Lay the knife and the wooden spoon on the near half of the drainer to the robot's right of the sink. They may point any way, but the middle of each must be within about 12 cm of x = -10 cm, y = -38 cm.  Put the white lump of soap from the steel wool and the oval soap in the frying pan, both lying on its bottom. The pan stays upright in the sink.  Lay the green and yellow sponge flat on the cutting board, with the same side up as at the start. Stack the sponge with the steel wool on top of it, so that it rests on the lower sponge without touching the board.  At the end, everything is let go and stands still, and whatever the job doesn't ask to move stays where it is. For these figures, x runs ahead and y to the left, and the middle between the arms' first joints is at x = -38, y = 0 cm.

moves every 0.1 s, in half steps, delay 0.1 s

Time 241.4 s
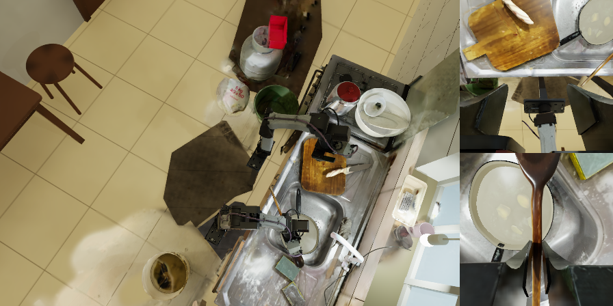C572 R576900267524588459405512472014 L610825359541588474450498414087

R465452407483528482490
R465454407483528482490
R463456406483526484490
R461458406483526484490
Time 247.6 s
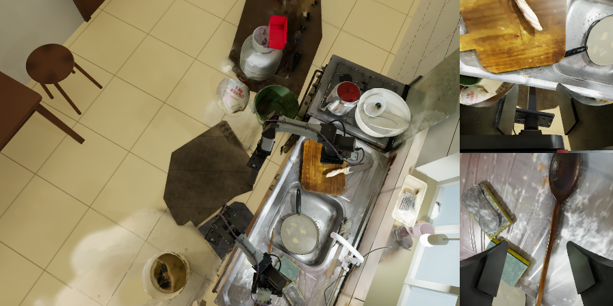C572 R546888210511577437402520507086 L621845358539591485474496404056

R538436512499438512500 L566578496502460500500
R540436515500438510500 L566578496502460500500
R540436515500436510500 L564578497502460500500
R540436515498436510500 L564580497502460500500
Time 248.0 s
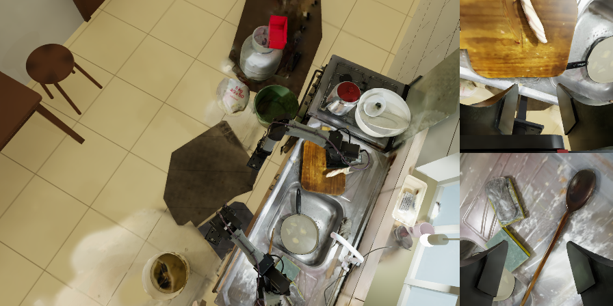C572 R552876209523575439403515482086 L629857357538592492490496401056

R539434517498436510500 L562580497502460500500
R542434515498436510500 L560582499502460500500
R542432515498436510500 L559582500504460501500
R541436517498434510500 L557584502503460503500
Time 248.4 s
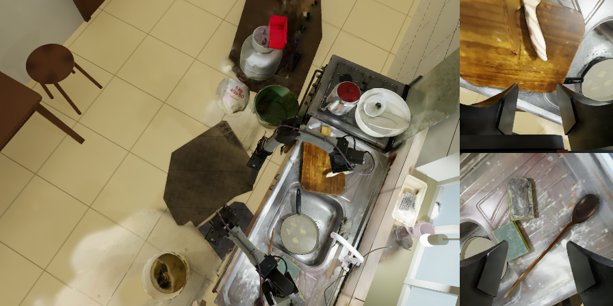C572 R557864209535574443411509456086 L638869355536593499507496400056

R537448516499436512500 L556580504503460503500
R533464517501440513500 L556568504502462500500
R528488514505450513500 L552544505503468495500
R524500513508456512500 L548530506504472493500
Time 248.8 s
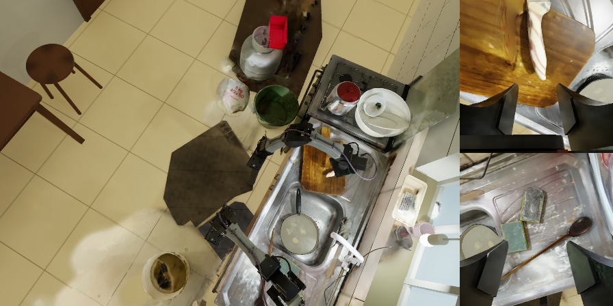C572 R563849209547571448425503434086 L643882354530595505523498403056

R522504511508462510500 L541524507503476495500
R523500509507466508500 L537524508503480497500
R523500507507470506500 L531524509503482497500
R521504507507472506500 L524522511504484499500
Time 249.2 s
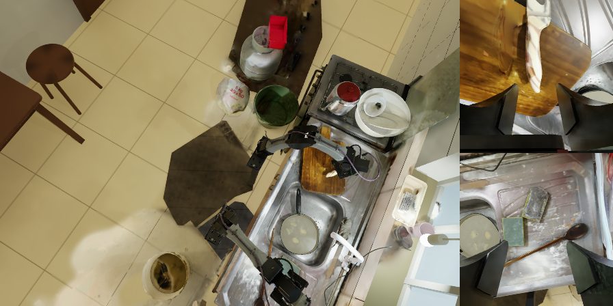C572 R565845210551573455435499424086 L648886353531595508531498405056

R522508505507476506500 L520514510505488497500
R520510504509476504500 L518508510505490497500
R520510504507478504500 L514506511505492497500
R520508504507478504500 L514506511504494499500
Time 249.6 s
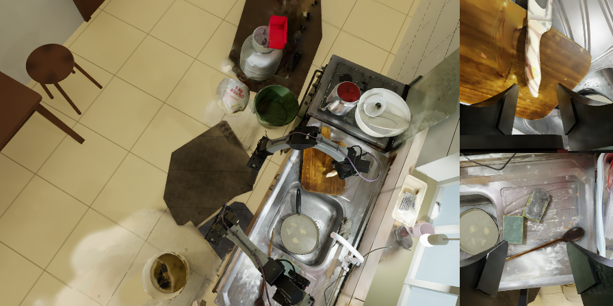C572 R566842210553574458441497419086 L649887353530595509534498406056

R518514504508482502500 L514506511504494499500
R518518504510486502500 L514506511504494499500
R516524503510488500500 L508508512504496499500
R516524501510490500500 L504506509
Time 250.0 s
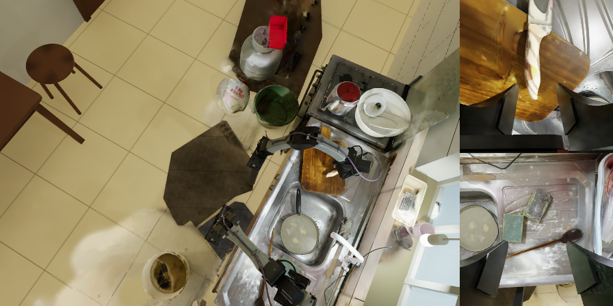C572 R566841210554574461445496416086 L650888354531595510536498407056

R516522499508490500500 L503502505
R516522499508492500500
R513520499506492499500
R508510502504496499500
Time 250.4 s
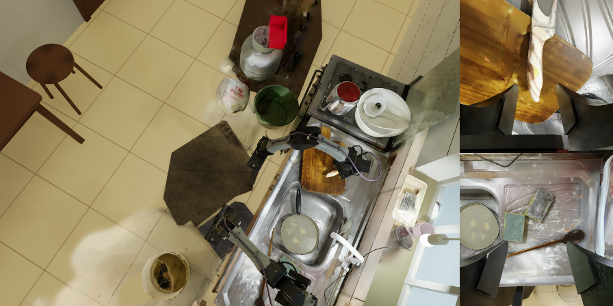C572 R568843210555576464447497415086 L650888355531594512537499407056

R504500501
hold
hold
hold
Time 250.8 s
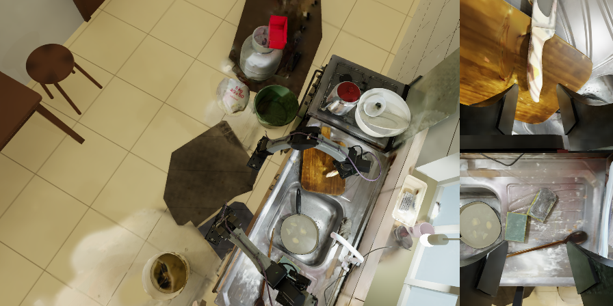C572 R568844211556576466449499414086 L651888355531594511537499407056

hold
L500518502
L501534504
L499550506
L490560506
